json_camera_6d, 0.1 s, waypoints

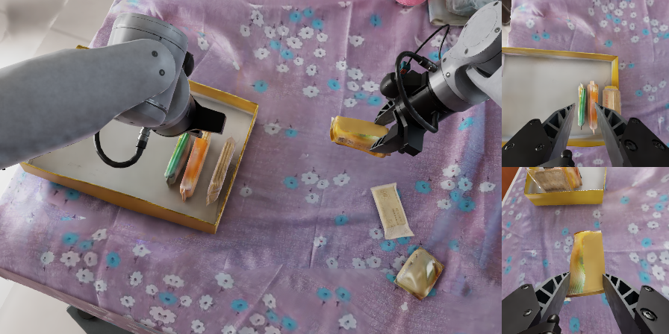R 192 -45 886, -49 40 78, 19 -82 54, 39. L -100 -53 821, 3 16 99, 97 25 -7, 31. Camera 859, 4 -39 -92
{"right": {"position": [0.192, -0.045, 0.886], "rotation": [-0.851, -0.414, -0.324, 0.193, -0.819, 0.540], "gripper": 0.039}, "left": {"position": [-0.100, -0.053, 0.821], "rotation": [0.257, -0.956, 0.142, 0.966, 0.249, -0.071], "gripper": 0.031}}

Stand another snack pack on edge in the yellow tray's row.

{"right": {"position": [0.154, -0.048, 0.868], "rotation": [-0.749, -0.605, -0.269, 0.345, -0.703, 0.621], "gripper": 0.036}, "left": {"position": [-0.091, -0.058, 0.808], "rotation": [0.118, -0.987, 0.112, 0.980, 0.098, -0.171], "gripper": 0.031}}
